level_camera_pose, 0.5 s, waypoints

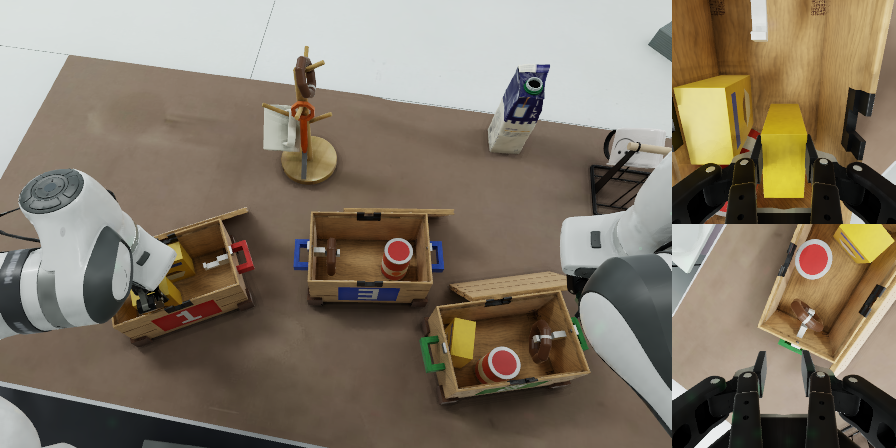R 351 632 170, 12 99 -12, -51 16 84, 34. L -322 787 269, 0 100 0, 35 0 -94, 37. Camera 880, -1 89 45, 100 1 0
R588658293512599488449516584034 L419697317500600500535500406037

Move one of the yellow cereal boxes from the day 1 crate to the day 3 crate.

L419690317500600500535500406000
